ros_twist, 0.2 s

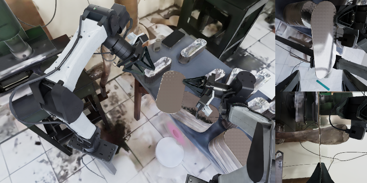R 303 -33 241, -6 100 0, 2 0 100, 0. L 253 113 311, 5 -76 -65, 4 -65 76, 50. Camera -120 1 790, 49 19 -85, 36 -93 0

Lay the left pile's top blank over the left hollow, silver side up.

right_twist: {linear: {x: 0.000, y: 0.000, z: -0.002}, angular: {x: 0.00, y: 0.00, z: 0.00}}
right_gripper: {position: 0.000}
left_twist: {linear: {x: -0.027, y: -0.036, z: -0.077}, angular: {x: -0.80, y: -0.05, z: 0.02}}
left_gripper: {position: 0.055}
